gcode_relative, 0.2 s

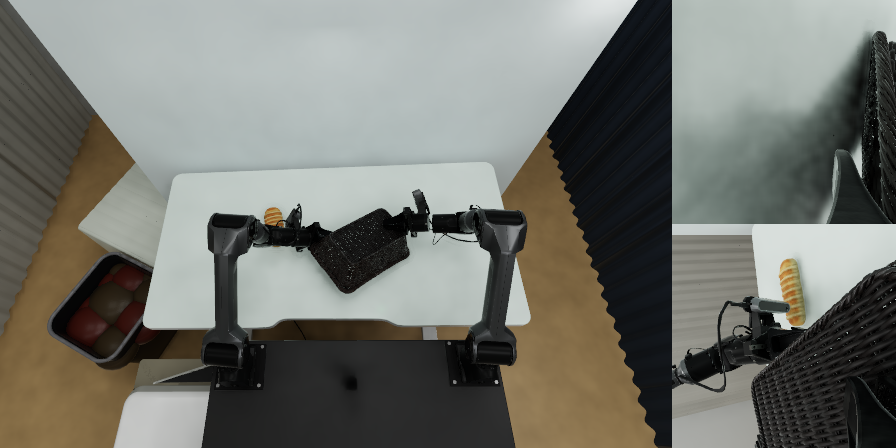R 403 -113 126, 14 94 -32, -9 -31 -95, 9. L 393 80 56, 25 -82 -51, 18 -48 86, 31. Camera -145 36 1144, 47 1 -88, -1 -100 -1

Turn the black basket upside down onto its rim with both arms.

T1 G91 G1 X0.7 Y0.3 Z0.8 A0.0 B-0.2 C0.0 S10.9
T2 G91 G1 X-0.6 Y-0.2 Z-0.7 A0.0 B0.1 C0.1 S27.1
